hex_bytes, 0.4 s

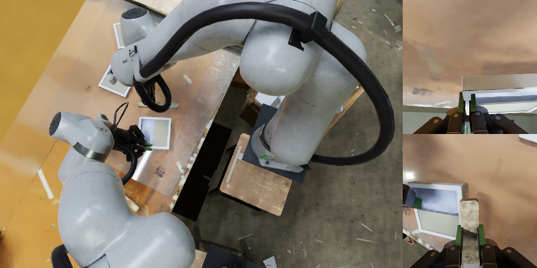R -180 916 335, -2 92 -38, 5 38 92, 22. L -196 969 183, 56 83 -3, 4 1 100, 9. Camera 1007, 0 97 23, 100 0 0

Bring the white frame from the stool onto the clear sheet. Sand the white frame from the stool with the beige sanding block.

7FA7FE7FE806803800FFF7FC7FE7F5800800800FFD
